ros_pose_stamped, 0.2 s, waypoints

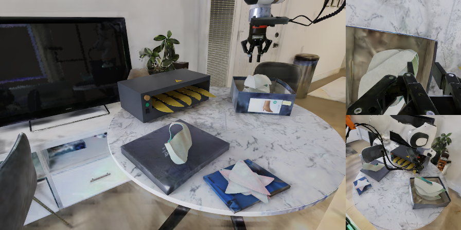R 608 -265 271, -11 7 -99, 67 74 -2, 34. Camera 144 627 445, 69 -56 -45, -64 -77 -2
pose: {position: {x: 0.6085, y: -0.2653, z: 0.2709}, orientation: {x: -0.360, y: -0.930, z: -0.013, w: 0.067}}
gripper: {position: 0.0339}

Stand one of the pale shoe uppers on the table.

pose: {position: {x: 0.6326, y: -0.2863, z: 0.2580}, orientation: {x: -0.378, y: -0.922, z: -0.017, w: 0.078}}
gripper: {position: 0.0294}
